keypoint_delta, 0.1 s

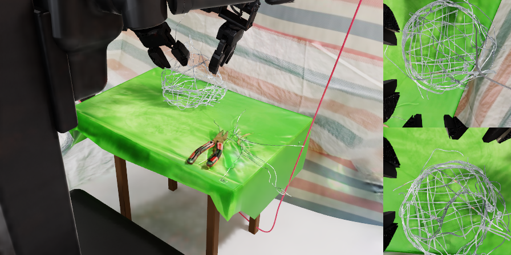R 86 588 1289, -25 94 22, 51 -7 86, 46. L -50 570 1270, 42 85 31, 88 -30 -38, 46. Camera 755, 0 54 84, 100 0 0

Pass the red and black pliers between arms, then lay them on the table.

R492501479498500501521503499 L479511492513494486509496509
